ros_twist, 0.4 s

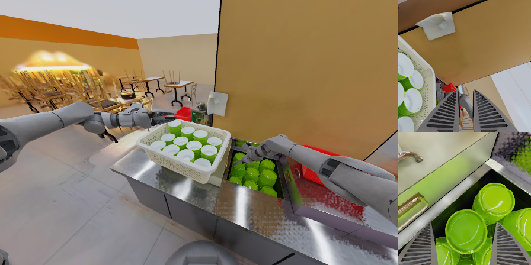R 680 -301 36, 44 20 -87, 40 -92 -1, 119. L 592 154 486, 26 -96 -3, -31 -11 94, 28. Base. Camera 53 24 729, 84 0 -54, 0 -100 0

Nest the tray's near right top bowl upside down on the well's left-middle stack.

right_twist: {linear: {x: -0.013, y: -0.013, z: 0.145}, angular: {x: -0.01, y: 0.00, z: 0.00}}
right_gripper: {position: 0.120}
left_twist: {linear: {x: 0.000, y: 0.000, z: 0.000}, angular: {x: 0.00, y: 0.00, z: 0.00}}
left_gripper: {position: 0.030}
cmd_vel: {linear: {x: 0.000, y: 0.000}, angular: {z: 0.000}}
